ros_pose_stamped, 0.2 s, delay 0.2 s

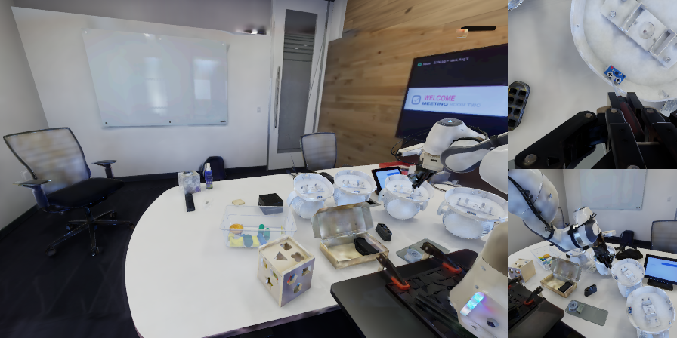R 478 -393 262, 30 -27 -92, -13 -96 24, 14. Camera -150 634 655, 89 -29 -35, -29 -96 3
pose: {position: {x: 0.4777, y: -0.3926, z: 0.2621}, orientation: {x: 0.977, y: -0.046, z: 0.159, w: 0.131}}
gripper: {position: 0.0137}

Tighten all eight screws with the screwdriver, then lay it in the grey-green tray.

pose: {position: {x: 0.4813, y: -0.3937, z: 0.2581}, orientation: {x: 0.977, y: -0.047, z: 0.160, w: 0.131}}
gripper: {position: 0.0000}
